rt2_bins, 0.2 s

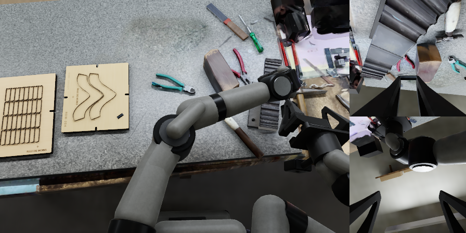R 277 -241 428, 93 1 -36, 9 96 28, 89. L 468 -239 168, 37 16 -92, -38 93 1, 23. Camera 8 39 1068, 37 1 -93, -2 -100 -2

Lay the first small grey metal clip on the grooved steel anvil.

0 128 128 128 128 128 128 3 127 119 123 131 125 126 255
